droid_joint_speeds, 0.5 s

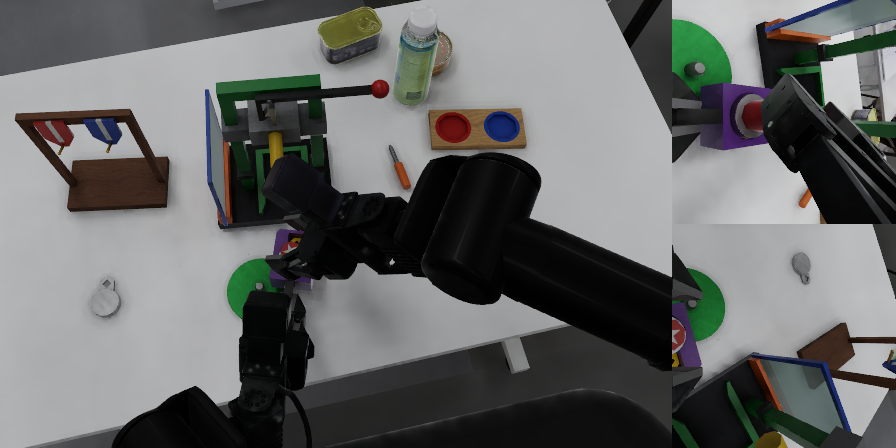R joints -38 -27 59 -99 -41 53 4, 448 45 124, 33 58 -74, 86 -51 -1, 52. L joints -13 36 -66 -101 49 8 43, 387 58 51, 79 -22 -58, -27 -96 1, 12. Camera 136 32 900, 39 -6 -92, -16 -99 0

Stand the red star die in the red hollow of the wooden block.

[0.04, 0.02, 0.06, 0.12, 0.08, -0.13, 0.01, 0.51, 0.00, 0.00, 0.00, 0.00, 0.00, 0.00, 0.00, 1.00]
